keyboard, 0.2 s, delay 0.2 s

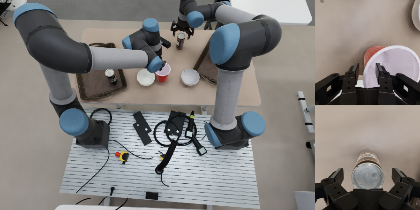R 155 882 839, 0 100 0, 96 0 -29, 85. L 3 898 616, 13 98 -14, 67 -19 -71, 30. Camera 988, 0 93 38, 100 0 0

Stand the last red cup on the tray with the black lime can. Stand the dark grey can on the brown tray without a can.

R> x40 L> d1 f1 x23
